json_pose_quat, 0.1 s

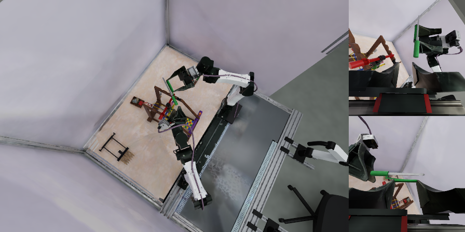R 354 -38 492, 36 91 20, 82 -41 41, 63. L 273 48 427, 75 -66 6, -47 -46 75, 37. Camera 128 300 1298, 15 -24 -96, -84 -54 1
{"right": {"position": [0.354, -0.038, 0.492], "rotation": [0.291, -0.433, -0.459, -0.719], "gripper": 0.063}, "left": {"position": [0.273, 0.048, 0.427], "rotation": [0.519, 0.683, 0.043, 0.513], "gripper": 0.037}}

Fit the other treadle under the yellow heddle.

{"right": {"rotation": [0.292, -0.433, -0.459, -0.718], "gripper": 0.053}, "left": {"position": [0.275, 0.042, 0.461], "rotation": [0.545, 0.648, 0.029, 0.530]}}
